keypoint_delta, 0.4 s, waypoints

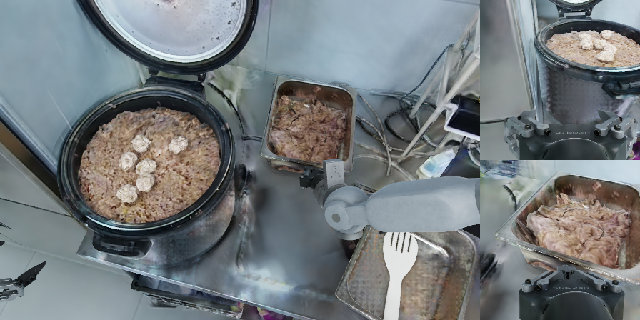R 190 880 502, -11 67 73, 99 1 14, 0. L -418 675 198, 33 58 74, 92 -2 -40, 102. Camera 951, 0 86 51, 100 0 0

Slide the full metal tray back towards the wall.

R510501544502499501502499501
